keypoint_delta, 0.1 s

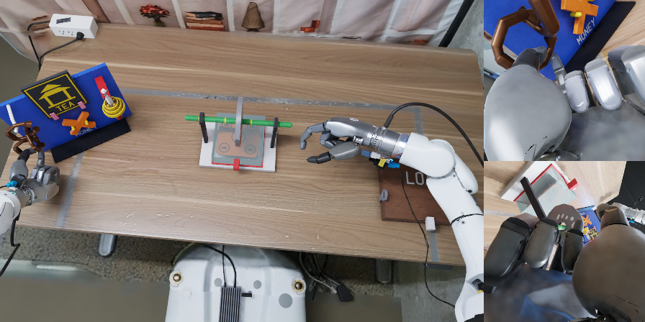R 161 837 376, -68 67 -31, 36 -7 -93, 25, tips -60 -146 231, -57 -180 230, -28 -136 138, -7 -141 132, 7 -153 121. L -558 926 425, 5 -6 100, 35 93 4, 5, tips -58 159 215, -59 175 217, -32 148 126, -15 158 120, 5 161 111. Camera 1036, 0 92 39, 100 0 0

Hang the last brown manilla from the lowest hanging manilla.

R500500500498500504501500496t500499500 L509504504500494499504504499t500500500i500501500r500500500
